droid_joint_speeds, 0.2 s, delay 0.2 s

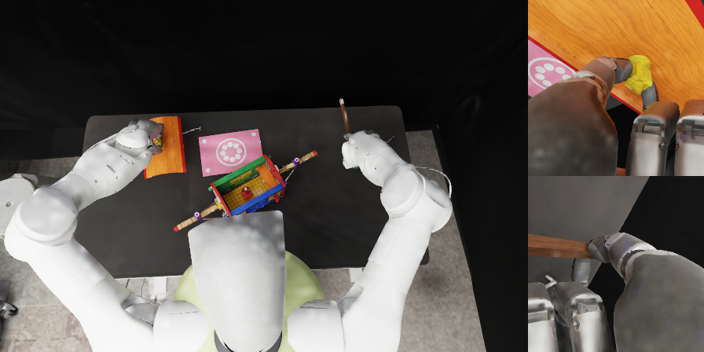R joints 108 -29 -69 68 28 -28 -18, 597 -352 85, 44 38 -81, -10 92 38, 7, tips -37 -85 194, -35 -98 193, -20 -74 103, 1 -77 96, 20 -84 87. L joints 118 -42 -57 83 -68 3 -16, 560 289 144, 6 4 -100, 99 14 6, 17, tips -42 80 196, -41 105 197, -20 74 102, 0 76 96, 18 82 86. Camera 58 -20 1217, 33 -2 -94, -3 -100 1

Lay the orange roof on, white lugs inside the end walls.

[0.05, -0.07, 0.06, 0.07, 0.07, 0.02, 0.00, 1.00, 0.000, 0.000, 0.000, 0.000, 0.000, 0.000, 0.000, 0.000, 0.000, 0.000, 0.000, 0.000, 0.000, 0.000, 0.000, 0.07, 0.01, 0.02, 0.08, -0.04, 0.00, 0.07, 1.00, 0.000, 0.000, 0.000, 0.000, 0.000, 0.000, 0.000, 0.000, 0.000, 0.000, 0.000, 0.000, 0.000, 0.000, 0.000]
